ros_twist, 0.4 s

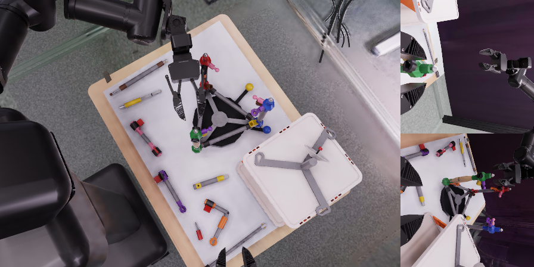R 297 -303 272, 44 77 -46, 87 -49 0, 39. L 389 42 265, -37 -90 -24, -93 38 0, 33. Camera 270 -193 1102, 13 21 -97, 85 -53 0

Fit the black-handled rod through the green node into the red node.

right_twist: {linear: {x: 0.000, y: 0.000, z: 0.000}, angular: {x: 0.00, y: 0.00, z: 0.00}}
right_gripper: {position: 0.040}
left_twist: {linear: {x: 0.003, y: 0.006, z: 0.001}, angular: {x: 0.00, y: 0.00, z: 0.00}}
left_gripper: {position: 0.034}
